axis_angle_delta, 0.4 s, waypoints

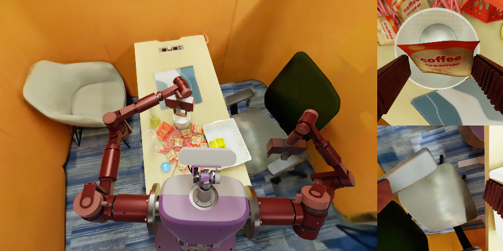R 308 -417 165, -2 -2 -100, 3 100 -3, 92. L 584 109 130, 1 0 -100, 20 98 0, 62. Camera -91 45 1225, 47 1 -88, 2 -100 0

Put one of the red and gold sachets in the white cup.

right position: 0.0 0.0 0.0; rotation: -1.00 -0.07 0.03 0.1
left position: 0.1 -0.2 -0.8; rotation: -0.40 0.74 0.54 0.5; gripper: 4.8
